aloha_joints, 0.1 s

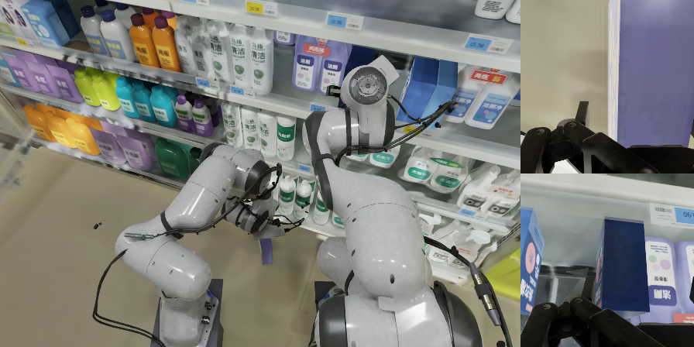R joints -11 -55 14 -155 3 149 9, 443 -239 914, 73 -14 -67, 18 98 -2, 89. L joints -28 77 0 -108 3 184 -43, 411 29 115, 0 0 -100, -19 98 0, 89. Camera -319 -20 1559, 60 4 -80, 3 -100 -3
[-0.492, 1.337, 0.004, -1.884, 0.057, 3.218, -0.756, 1.00, -0.193, -0.952, 0.246, -2.712, 0.054, 2.597, 0.155, 1.00]

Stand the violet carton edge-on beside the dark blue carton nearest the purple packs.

[-0.506, 1.344, 0.014, -1.880, 0.049, 3.232, -0.766, 0.99, -0.191, -0.948, 0.246, -2.710, 0.054, 2.597, 0.155, 1.00]
